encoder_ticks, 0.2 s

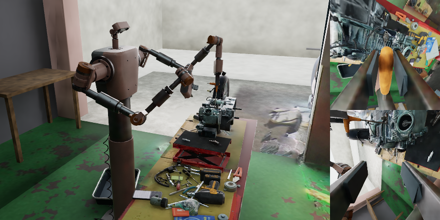R joints 156 -95 -109 -71 66 98 48, 495 35 526, 3 79 -61, 2 -61 -79, 47. L joints -155 -86 112 -74 -45 122 -54, 609 287 524, 5 -27 -96, 29 -92 28, 19. Camera 935 -1683 1049, -32 88 -34, 94 34 0
3827,972,807,1243,2801,3162,2600,47,280,1070,3321,1207,1538,3439,1430,19

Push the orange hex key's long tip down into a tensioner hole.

3831,970,808,1244,2801,3161,2600,48,263,1071,3317,1234,1524,3446,1436,5
